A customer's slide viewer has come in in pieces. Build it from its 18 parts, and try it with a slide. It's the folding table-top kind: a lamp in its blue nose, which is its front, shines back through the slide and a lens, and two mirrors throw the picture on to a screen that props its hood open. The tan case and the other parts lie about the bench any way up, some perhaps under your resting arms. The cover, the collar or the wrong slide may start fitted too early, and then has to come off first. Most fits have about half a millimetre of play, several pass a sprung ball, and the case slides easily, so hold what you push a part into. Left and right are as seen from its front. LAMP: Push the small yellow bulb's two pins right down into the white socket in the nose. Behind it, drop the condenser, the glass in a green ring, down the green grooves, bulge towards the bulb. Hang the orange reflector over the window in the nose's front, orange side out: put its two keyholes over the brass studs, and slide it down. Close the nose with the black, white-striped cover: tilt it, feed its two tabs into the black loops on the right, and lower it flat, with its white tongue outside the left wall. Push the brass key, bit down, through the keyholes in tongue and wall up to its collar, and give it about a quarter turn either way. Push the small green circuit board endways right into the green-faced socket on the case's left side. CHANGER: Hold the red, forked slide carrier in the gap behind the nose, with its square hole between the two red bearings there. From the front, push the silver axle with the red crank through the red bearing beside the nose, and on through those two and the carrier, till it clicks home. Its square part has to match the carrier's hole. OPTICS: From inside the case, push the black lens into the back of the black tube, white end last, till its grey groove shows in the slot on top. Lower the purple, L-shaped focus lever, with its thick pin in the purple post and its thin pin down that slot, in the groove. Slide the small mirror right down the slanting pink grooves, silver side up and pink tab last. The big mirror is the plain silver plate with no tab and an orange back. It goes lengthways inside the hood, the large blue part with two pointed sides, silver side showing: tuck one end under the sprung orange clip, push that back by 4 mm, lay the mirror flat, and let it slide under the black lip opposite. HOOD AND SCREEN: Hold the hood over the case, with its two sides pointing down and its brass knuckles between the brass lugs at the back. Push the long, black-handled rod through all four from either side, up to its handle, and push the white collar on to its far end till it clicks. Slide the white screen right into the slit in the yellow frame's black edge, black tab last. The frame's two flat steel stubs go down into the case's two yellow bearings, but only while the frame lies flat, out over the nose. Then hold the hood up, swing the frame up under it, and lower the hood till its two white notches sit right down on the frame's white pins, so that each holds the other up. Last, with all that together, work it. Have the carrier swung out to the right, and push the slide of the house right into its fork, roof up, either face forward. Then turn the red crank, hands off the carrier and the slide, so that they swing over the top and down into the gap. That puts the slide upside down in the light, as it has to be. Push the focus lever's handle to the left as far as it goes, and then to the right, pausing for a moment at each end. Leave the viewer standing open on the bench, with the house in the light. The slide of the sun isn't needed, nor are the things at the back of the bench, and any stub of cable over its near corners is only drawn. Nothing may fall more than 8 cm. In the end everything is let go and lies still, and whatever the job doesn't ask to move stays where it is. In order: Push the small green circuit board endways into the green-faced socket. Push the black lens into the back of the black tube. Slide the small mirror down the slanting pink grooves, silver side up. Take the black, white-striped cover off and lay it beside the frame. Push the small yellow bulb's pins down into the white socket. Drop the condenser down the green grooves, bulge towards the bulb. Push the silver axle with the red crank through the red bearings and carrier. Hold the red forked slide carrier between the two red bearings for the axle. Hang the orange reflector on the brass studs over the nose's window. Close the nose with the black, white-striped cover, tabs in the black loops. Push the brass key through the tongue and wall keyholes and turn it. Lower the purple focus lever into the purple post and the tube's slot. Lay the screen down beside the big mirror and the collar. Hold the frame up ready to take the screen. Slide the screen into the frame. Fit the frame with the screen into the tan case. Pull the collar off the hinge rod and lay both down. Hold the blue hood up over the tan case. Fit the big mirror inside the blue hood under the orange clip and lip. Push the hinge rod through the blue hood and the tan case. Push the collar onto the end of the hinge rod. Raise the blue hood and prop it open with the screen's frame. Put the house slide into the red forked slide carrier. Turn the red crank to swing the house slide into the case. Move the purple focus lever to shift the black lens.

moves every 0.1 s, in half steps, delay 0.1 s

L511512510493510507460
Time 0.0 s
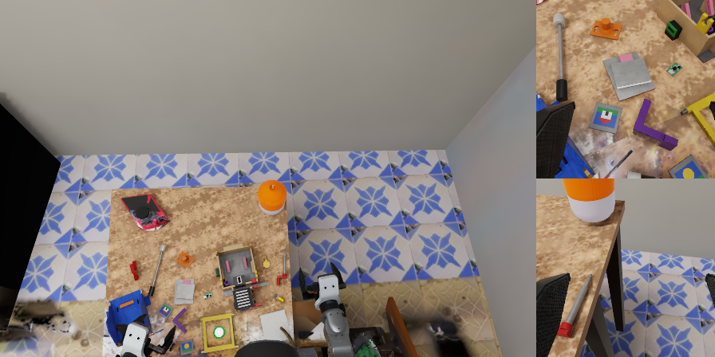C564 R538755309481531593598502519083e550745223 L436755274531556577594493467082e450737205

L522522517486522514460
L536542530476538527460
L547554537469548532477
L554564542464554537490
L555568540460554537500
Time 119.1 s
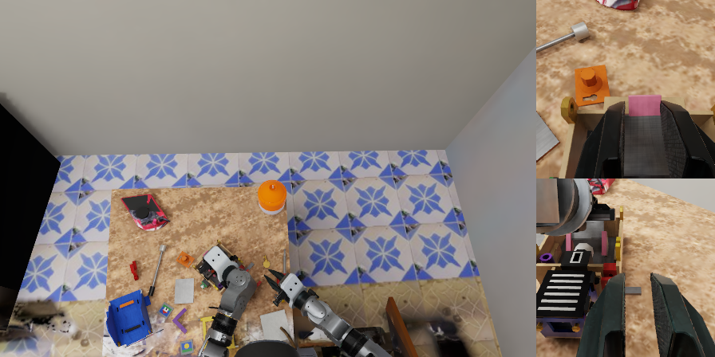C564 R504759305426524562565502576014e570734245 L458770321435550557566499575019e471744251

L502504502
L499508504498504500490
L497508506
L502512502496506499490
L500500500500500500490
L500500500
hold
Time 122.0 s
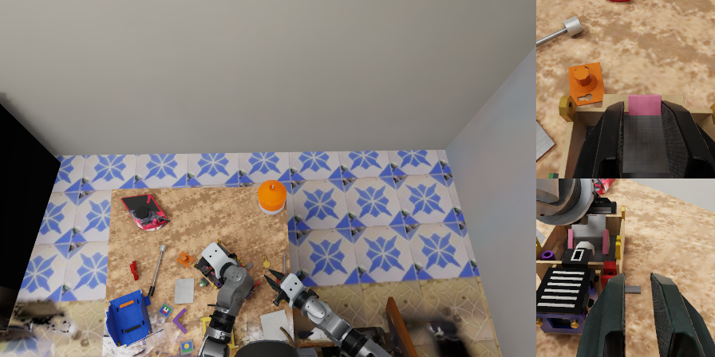C564 R504759305426524562565502576014e570734245 L458770322439556556568499574024e471744252

hold
L500504498
hold
hold
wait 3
L509490491500506500540
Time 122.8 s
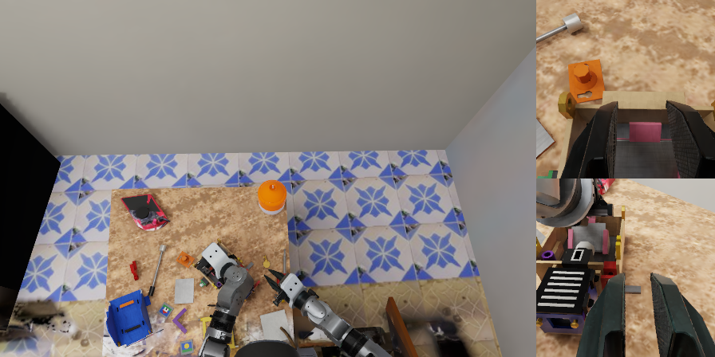C564 R504759305426524562565502576014e570734245 L458771322439557556567499574028e471744252

L516478484498510500540
L530478474496534499526
L537486467494556499507
L544494460492576499500
L554494459492584497500
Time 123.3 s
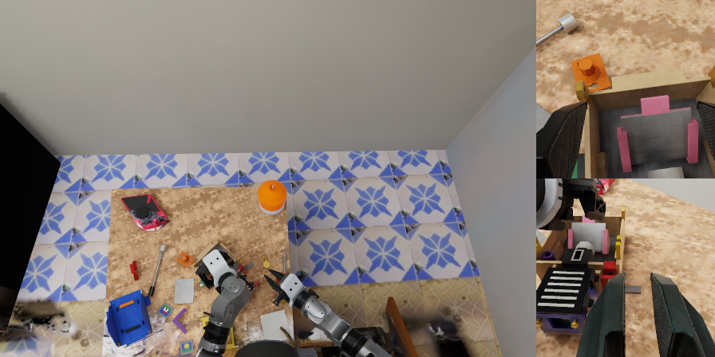C564 R504759305426524562565502576014e570734245 L461769317451558565581503559067e466746245

L559498456492586497500e431496447
L558500452490586497500e430486455
L554500451490586497500
L546500450490584499500
L546502446488582496500
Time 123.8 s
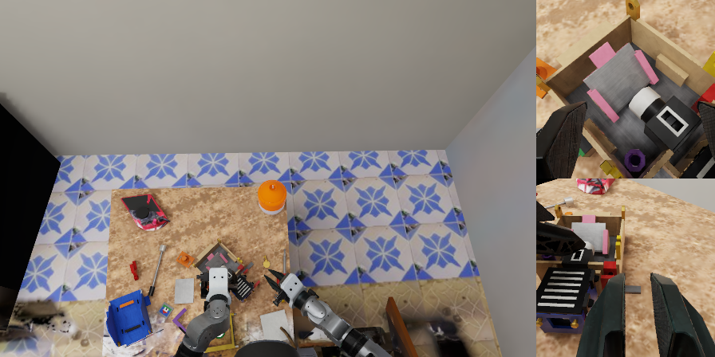C564 R504759305426524562565502576014e570734245 L471769308498563578600505498067e450743236

L549506444488582496500
L544504446488578496500
L540502449490572497500
L526500463494556499500
L518498474496542499500
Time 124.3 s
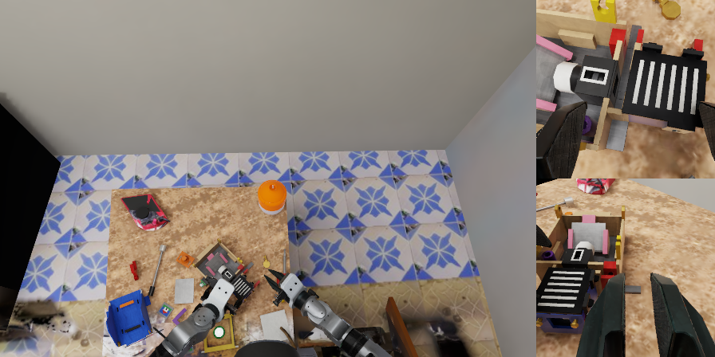C564 R504759305426524562565502576014e570734245 L481771296542569559582500442067e435733235

L506498489498522500500
L494500499500508500500
L491498505
L487498508
L487500506
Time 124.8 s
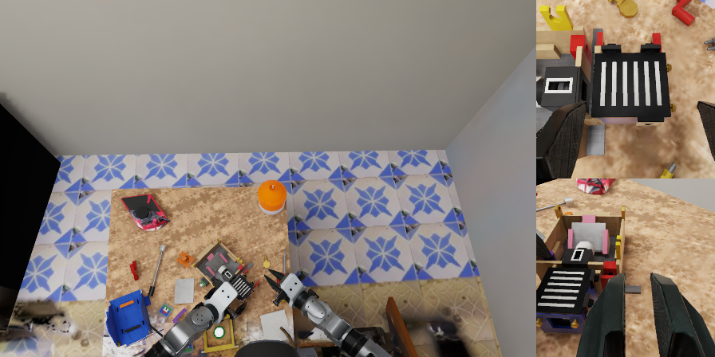C564 R504759305426524562565502576014e570734245 L485770293552569551572498430067e433729236

L487498506
L487498506
L487498506
L487498506
L487498504
L487498506
L489498504
L489498504
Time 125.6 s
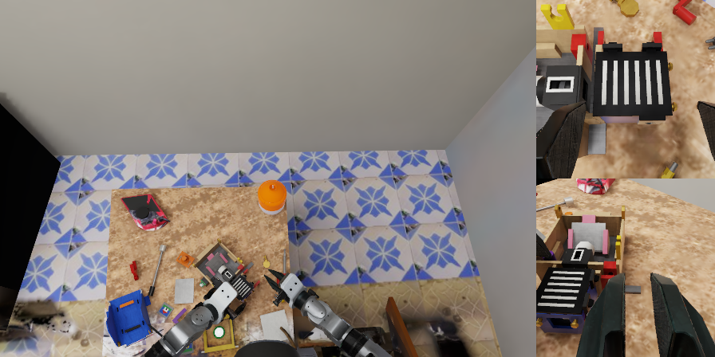C564 R504759305426524562565502576014e570734245 L484770293552569551572498430067e432729236

L489498504
L491498505
L491498505
L491500505
L492498503
L491498505
L491498505
L491498505
L491498505
L491498505
L492500503
L494502501
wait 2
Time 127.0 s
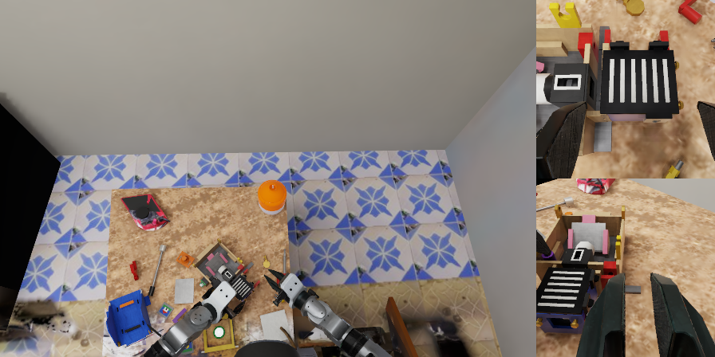C564 R504759305426524562565502576014e570734245 L483770294551569552572499431067e432729236

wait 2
L502502502
L505506505498498502500
L507508507
L507508505
L506510503
L509510505
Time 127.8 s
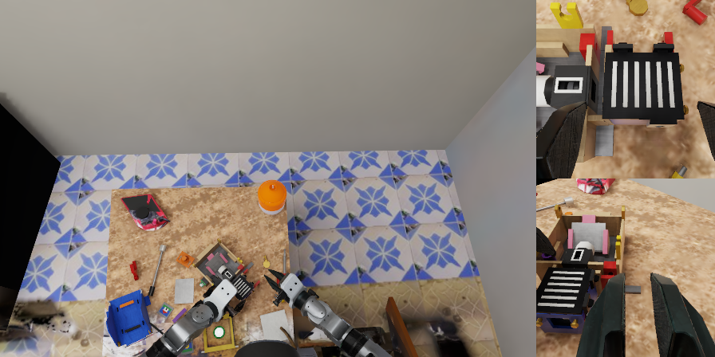C564 R504759305426524562565502576014e570734245 L483771295550570552573498432067e433730237

L511510508
L507508507
L507508505
L509506505
L513506508
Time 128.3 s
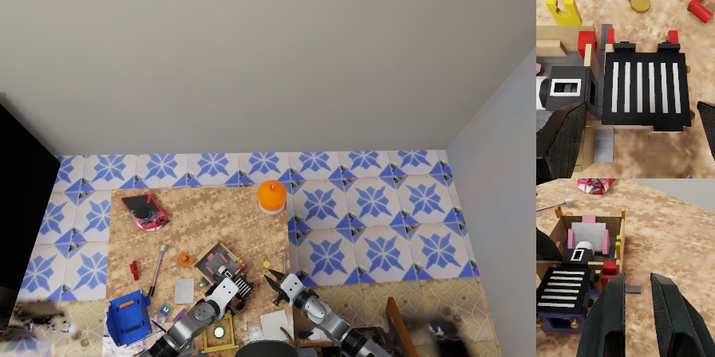C564 R504759305426524562565502576014e570734245 L484773296549570551573498432067e434731238

L511506508
L509506507
L509508507
L511508508
L511506506
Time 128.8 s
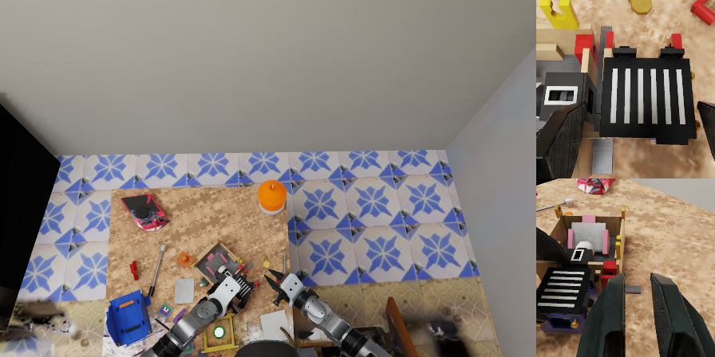C564 R504759305426524562565502576014e570734245 L486775298549570551573498432067e436732240

L506504503
L504500503
L504500503500502500460
L504500503500502500460
L504498501500502500460
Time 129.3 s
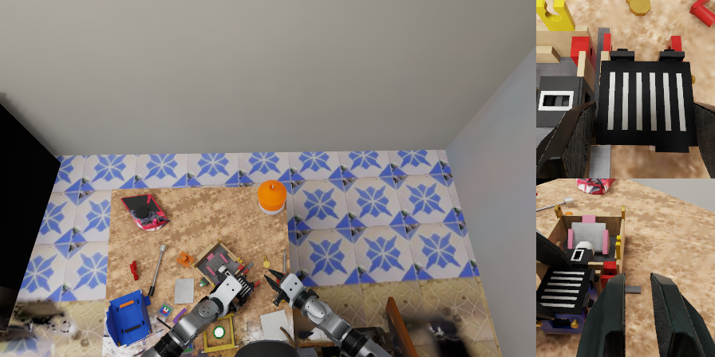C564 R504759305426524562565502576014e570734245 L486776298550570551573498432055e436733240

L504498501500500500460
L504498501500500500460
L504498501
L504498501
L504498501
L504498501
L504498501
L504498501
L504498501
L504498501
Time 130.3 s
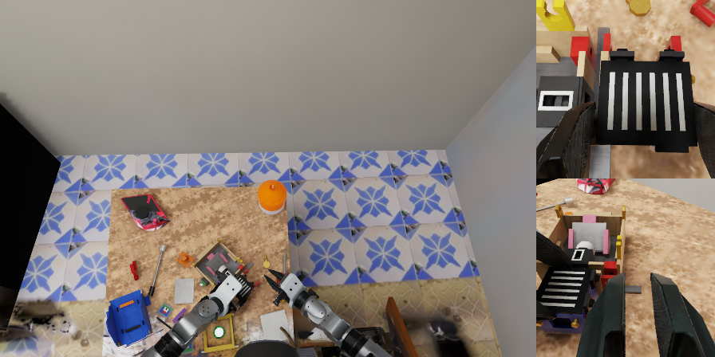C564 R504759305426524562565502576014e570734245 L486776298550570551573498432056e436733241

hold
L502500498495500503490
L503500496491500509490
L501498496486498512490
L499498494484498514490
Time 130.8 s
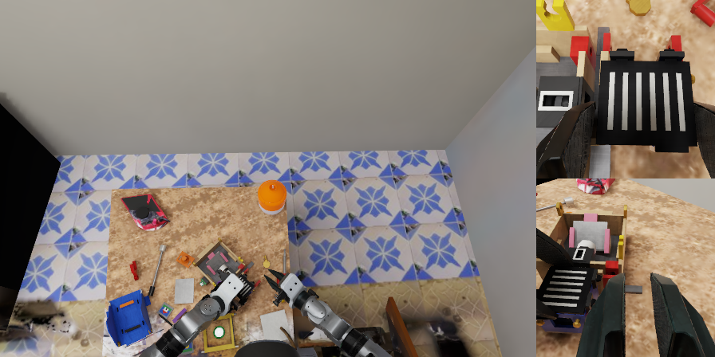C564 R504759305426524562565502576014e570734245 L487775298547573549573499432056e437733243

L497500493482498514490
L495502491482500515490
L495504491486500510490
L493508491491500507490
L493508493493498503490
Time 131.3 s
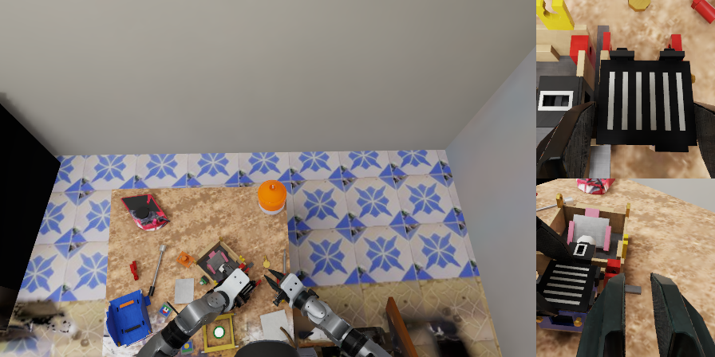C564 R504759305426524562565502576014e570734245 L487774298541580543573499432056e440733249

L495508495
L496506497
L496504497
L496504497
hold
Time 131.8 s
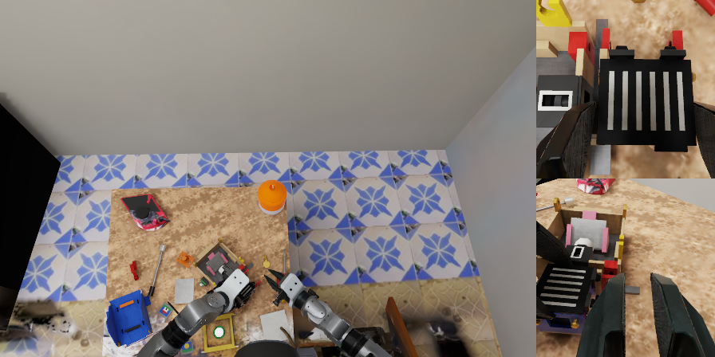C564 R504759305426524562565502576014e570734245 L487774298540582541574498432056e440733249

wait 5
L498504498505500495490
L498506498512500490490
L498506498516502486490
L500502500518502486490
L502500502518502486490
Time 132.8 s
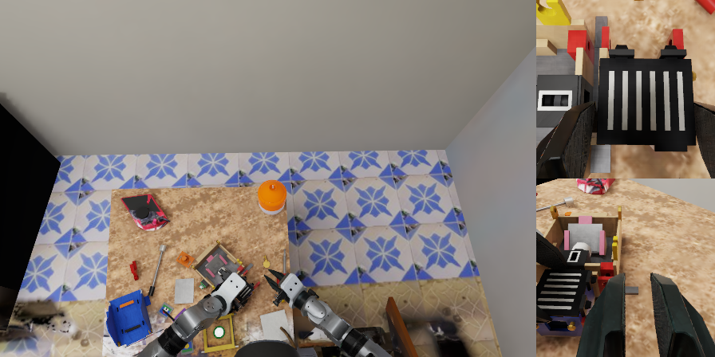C564 R504759305426524562565502576014e570734245 L486776297545577546574497433056e438733244

L502502502518502486490
L500502502511502492514
L500502500507500497508
L500504498502500500506
hold
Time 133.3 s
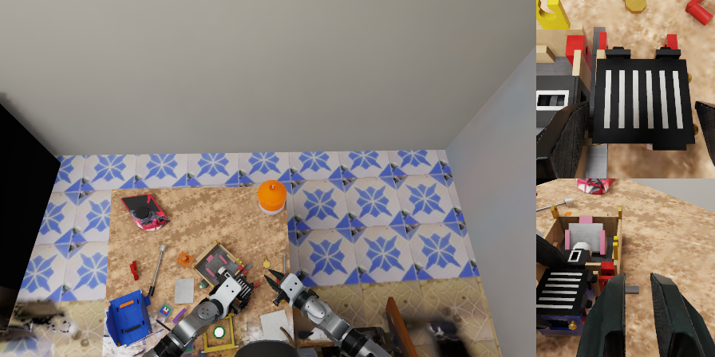C564 R504759305426524562565502576014e570734245 L486776297551570551574496432064e436733239

hold
hold
hold
hold
hold
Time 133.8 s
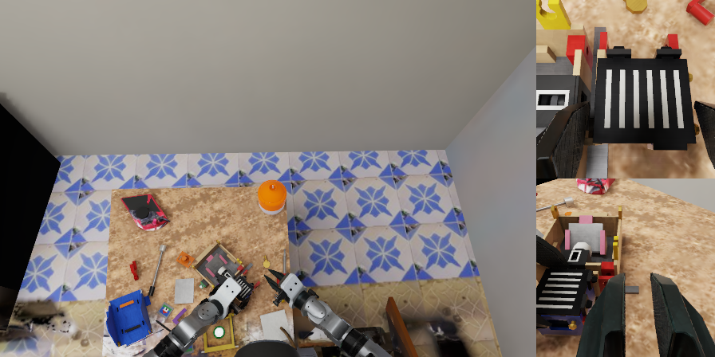C564 R504759305426524562565502576014e570734245 L486776297551569551574497432063e436733239

hold
L502498502
L505496505
L507494505
L507492507
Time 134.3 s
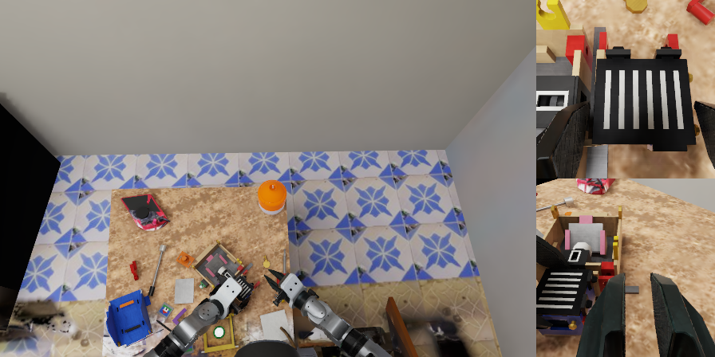C564 R504759305426524562565502576014e570734245 L487776297550570551574497432063e436733239

L507492505
L505492505
L505492505
L505494505
L506494503
L506494503
L506494503
L506494503
L506494503
L506494503
L504494501
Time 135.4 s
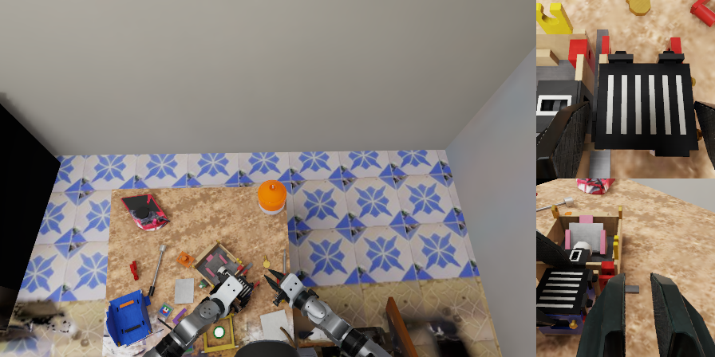C564 R504759305426524562565502576014e570734245 L487776298549570552574499433063e437734240

L504496501
L504496501
L502496500
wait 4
L504496503
L503494505
L503494505
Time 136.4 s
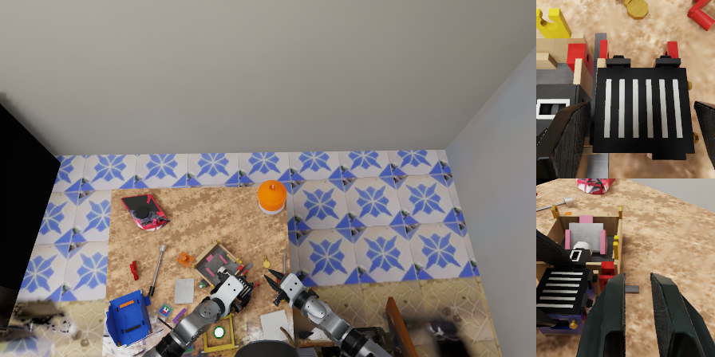C564 R504759305426524562565502576014e570734245 L487775298550570552574498432063e437734240

hold
hold
hold
L502500500500500502460
L500500500500500502460
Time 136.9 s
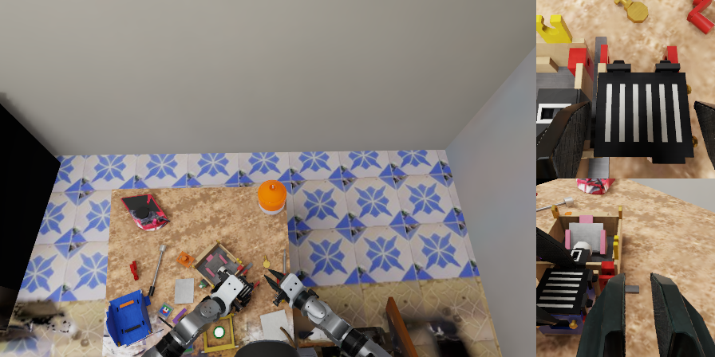C564 R504759305426524562565502576014e570734245 L487775298550570552574498432059e437734241

L502500500500500500460
L502500498500500500460
L502500500500500500460
hold
hold
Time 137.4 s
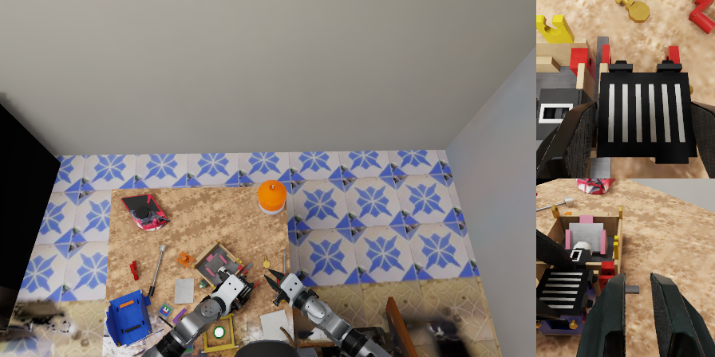C564 R504759305426524562565502576014e570734245 L487775298549570552574499433054e437734241

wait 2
L500498500493500503490
L500498500489500508490
L500498498486500512490
L501498496486500512490
L499498496484500512490
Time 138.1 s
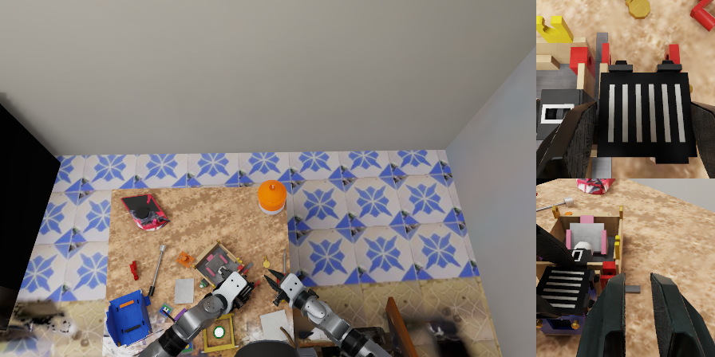C564 R504759305426524562565502576014e570734245 L488774299545575548574498433054e438734245

L498498498484500512490
L498500498489500508490
L498500500495500503490
hold
hold
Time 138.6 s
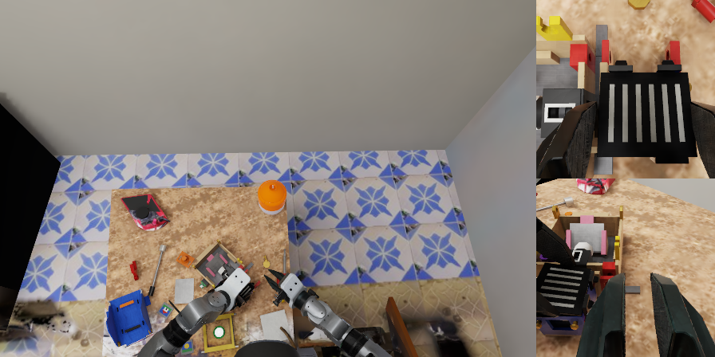C564 R504759305426524562565502576014e570734245 L488774299540581542574499432054e441734250

hold
L494500497
L493500493
L491500491
L491498491
L491498491
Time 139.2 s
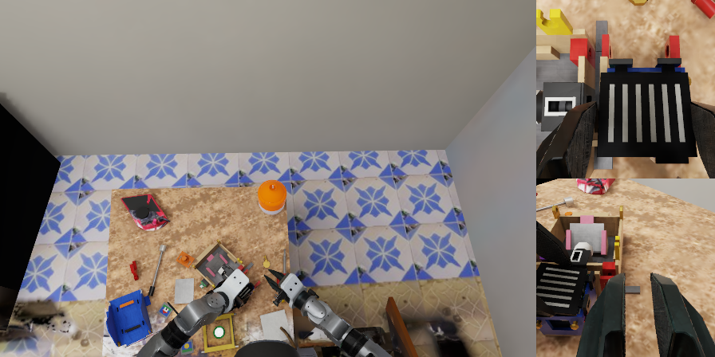C564 R504759305426524562565502576014e570734245 L487774298540581542574498432054e440733249

L491498491
L493498493
L496500497
hold
hold
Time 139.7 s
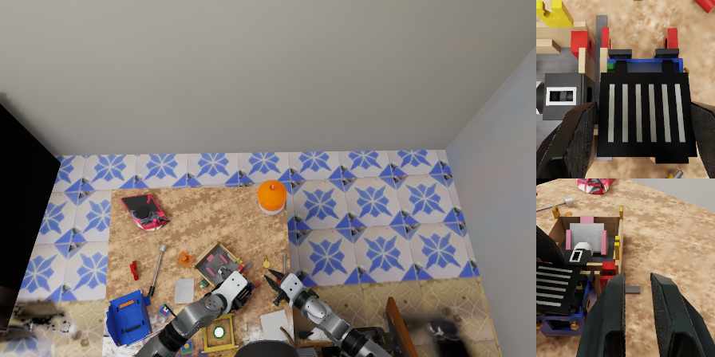C564 R504759305426524562565502576014e570734245 L486773296541581542574498432054e439733247

hold
L496502497
L496502497
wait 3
L495484495
L490470488
L482448485500498498490
L478434487501498496490
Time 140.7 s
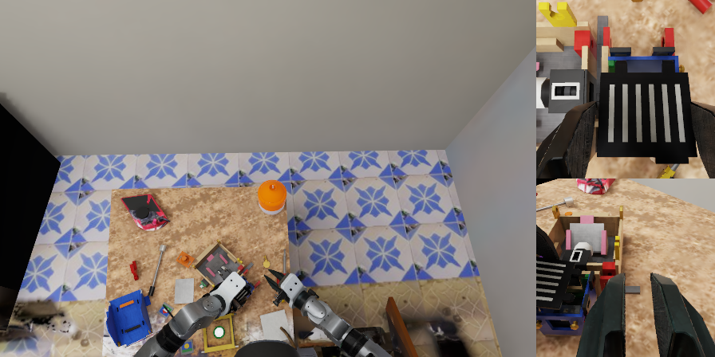C564 R504759305426524562565502576014e570734245 L485770295541581542574498433054e437731245

L446436482510502489490
L415448473518506486490e424414396
L394486476516520500490
L406506494516538513490
L415540502498542526490
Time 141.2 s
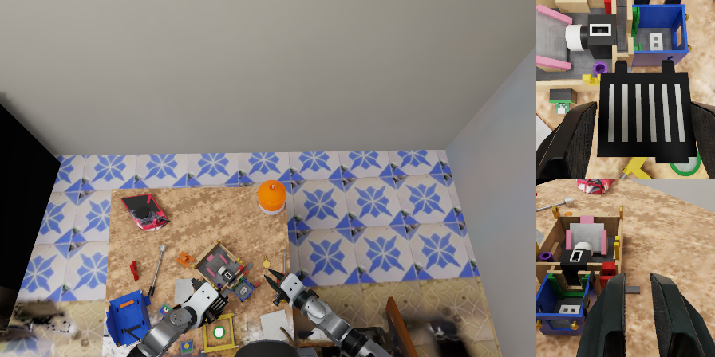C564 R504759305426524562565502576014e570734245 L469764287546579541570496429054e427719233

L420566494483538536490
L443580490475524531490
L452586483476514525490
L468572483484506516490
L477554489490502511490
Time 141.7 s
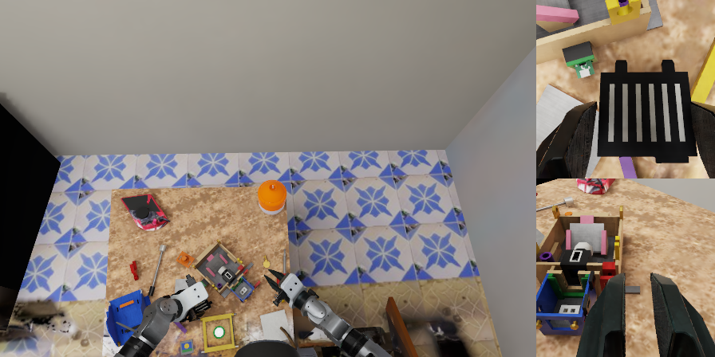C564 R504759305426524562565502576014e570734245 L457776287539589524553499415054e426716236

L484530496495500507490
L488514500
L490506503
L492504503
L492502503
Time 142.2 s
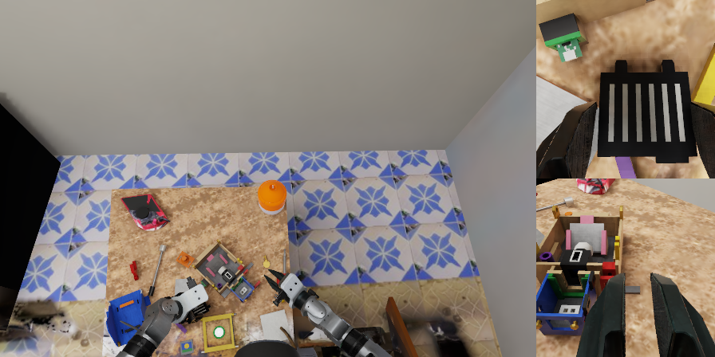C564 R504759305426524562565502576014e570734245 L456781286537591520552498415054e427718237

L493502503
L493502503
L493502503
L493502503
L493502503
L492502503
L493502503
L493502503
L493502503
L494502501
L494502501
L494500501
L496500501
L496500501
L494502501
L496500501
L496500501
L496500501
L496500501
L496500501
L496500501
L496500501
L496500501
L496500501
L496500501
L498506502
L498510502
L498514500
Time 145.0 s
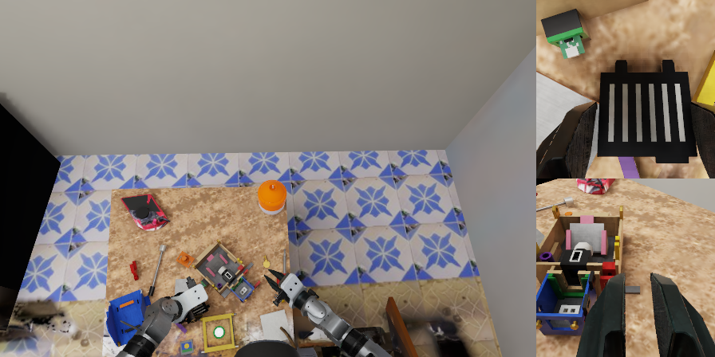C564 R504759305426524562565502576014e570734245 L455781286536591520552498415054e427719237

L500514500
L500514500
L500514500
L500510500
L500506500
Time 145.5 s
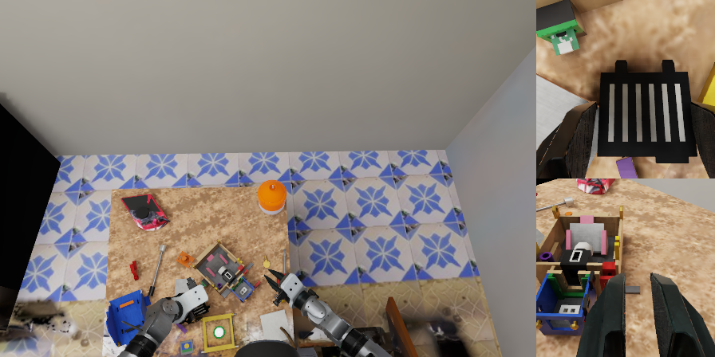C564 R504759305426524562565502576014e570734245 L455784286536591520552498415054e427720237

L500500500
hold
hold
hold
L500500500500500500514
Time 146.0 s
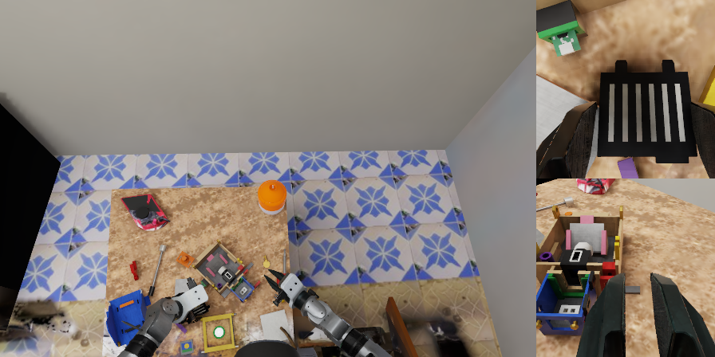C564 R504759305426524562565502576014e570734245 L455784286536591520552498415054e427720237

L500500500500500500509
L500500500500500500507
hold
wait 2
L499492496
L495484495
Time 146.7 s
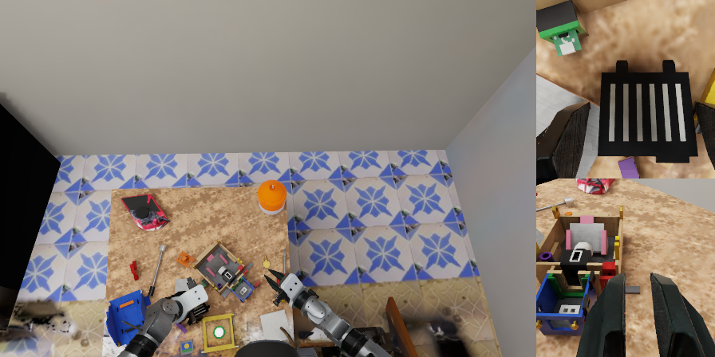C564 R504759305426524562565502576014e570734245 L455784286536591520552499415063e427720237

L491476495
L493470495
L493472493
L495474495
L498484498
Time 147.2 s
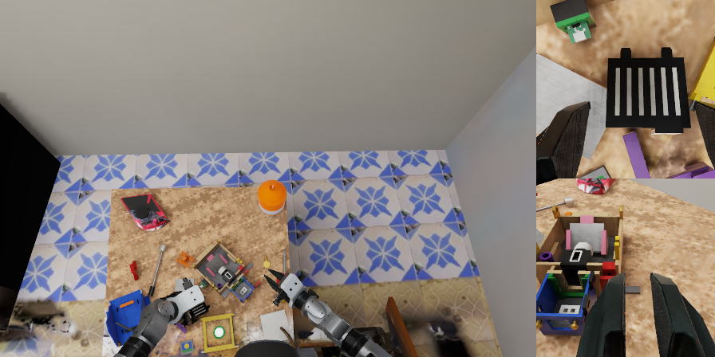C564 R504759305426524562565502576014e570734245 L452779285534592521552500414063e426716236

L502490500
hold
hold
hold
hold
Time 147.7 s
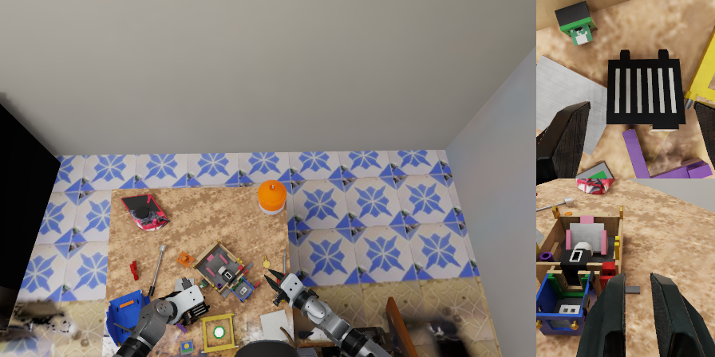C564 R504759305426524562565502576014e570734245 L453777285535591521552500414063e425715236

hold
hold
hold
R512492498500502502500 L512488502500508498463
R527482494498504502500 L526474504500514498463
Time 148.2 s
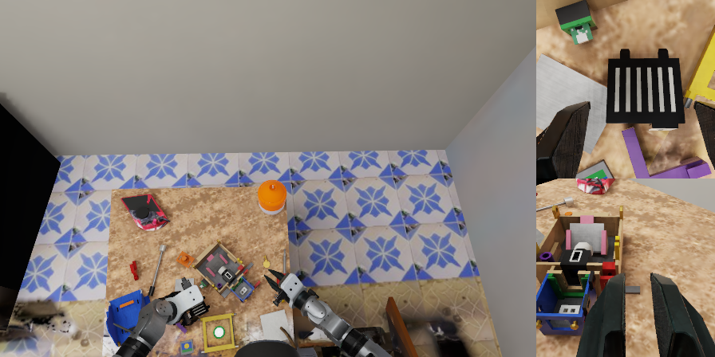C564 R504759305426524563565502576014e571734245 L453777285536591521552499414056e425714236

R550464487497506504500 L553454510501530496476
R563448483499506506500 L575444511499540496495
R569442484 L598446510497554495500
R563434485503500505500 L610454508497562495500
R554440490504496503500 L620480507496568497500
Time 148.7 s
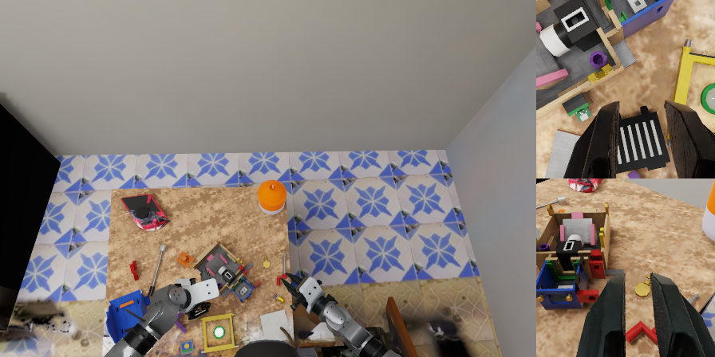C564 R517753301428526565568503574014e579726239 L468765289545589511526499404026e428714245

R548448491504494501500 L622500508496570497500
R535460495504494503500 L618528511496568499500
R527468498504496503500 L609544514498566500500
R514480502 L593558516500558500500
R508488503 L581562516502552500500
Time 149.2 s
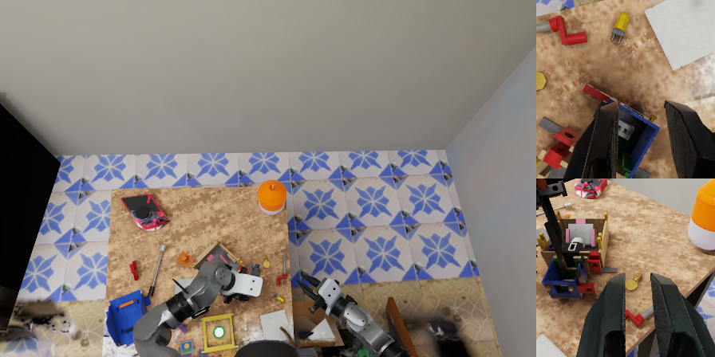C564 R526745299426525562564503576014e584716236 L497766291549586485475497403026e442721264

R504494503 L562558515504542501500
R504498503 L551552513504534501500
R504498503 L532540513504524501500
R504498503 L525530510504518501500
R504498503 L513514508506512501500
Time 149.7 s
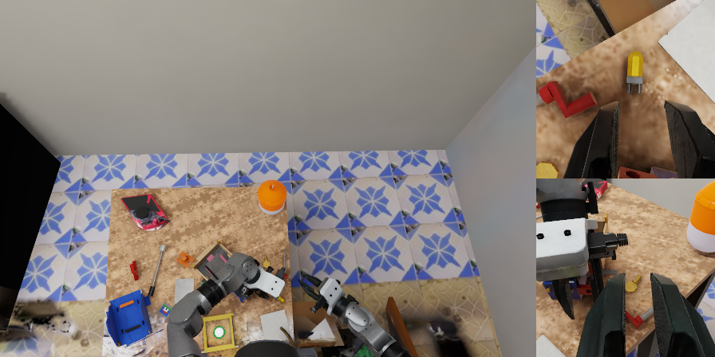C564 R526744299425525562564503577014e584715236 L509777293546584472452497412026e458725271

R504498503 L509504505506508501500
R504498503 L505496505504506501500
L505496505504506503500
L507496505504504501500
L510496503504504501500
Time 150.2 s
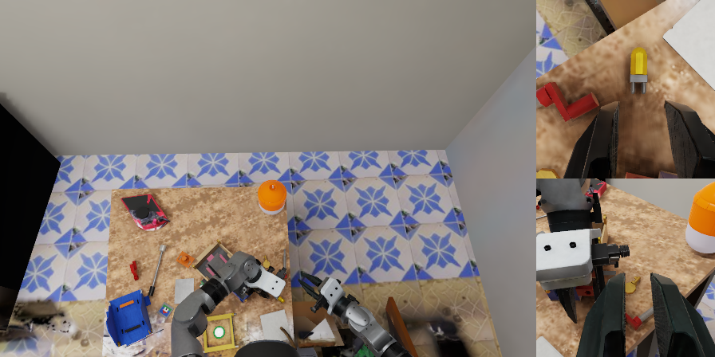C564 R526744299425524562564503576014e585715235 L509779293545585471450497413026e460726271

L508494503504504501500
L508496501504506501500
L508496501504506501500
L508496501504506501500
L508496501504504501500
L508496503504504501500
L508496501504504501500
L506496501504504503500
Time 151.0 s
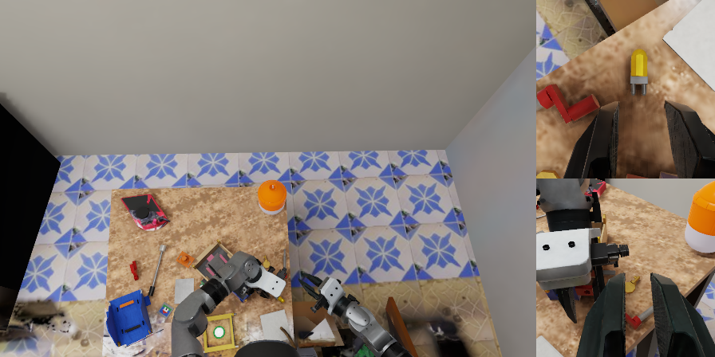C564 R526744299426524562565503576014e585715235 L510779293545585471450497414026e460726272

L506496503504504503500
L506496503504506501500
L506496503504506501500
L506496503504504501500
L508496503
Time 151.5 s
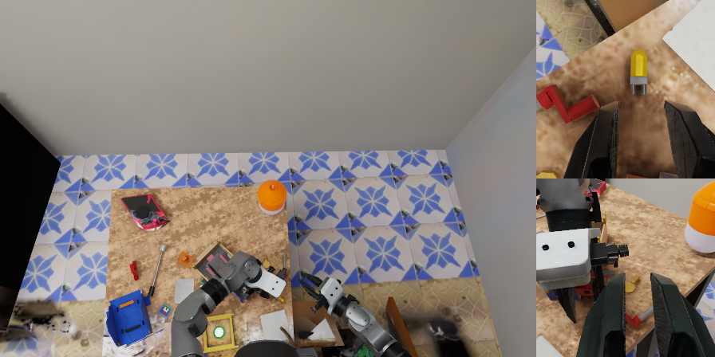C564 R526744299426524562565503576014e585715235 L510779293545585471450498414026e460726272

L508496503
L508496503
L506496503504506501500
L508496501504506501500
L508496501504506501500
L508496503
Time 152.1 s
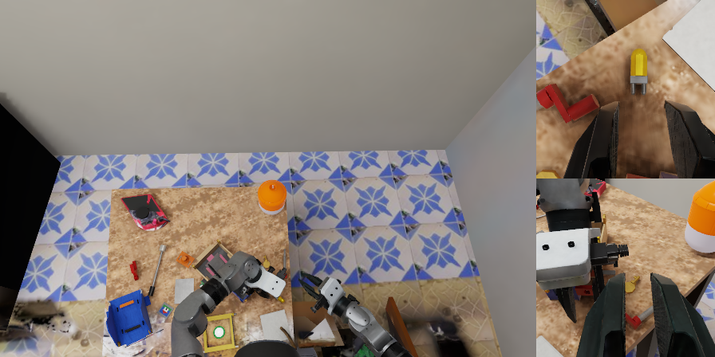C564 R526744299426524562565503576014e585715235 L509779293545585471450498414026e460726272

L508496503
L508496503
L508496501
L508494503
L508494503
L508496501
L506496501502502500500
L502496500500502500500
hold
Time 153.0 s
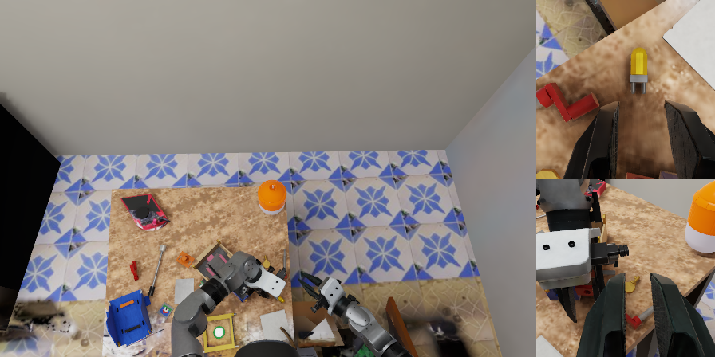C564 R526744299426524562565503576014e585715235 L509779293545585472450497413026e460726272

hold
L504498503
L504498503
L504498503
L506496501
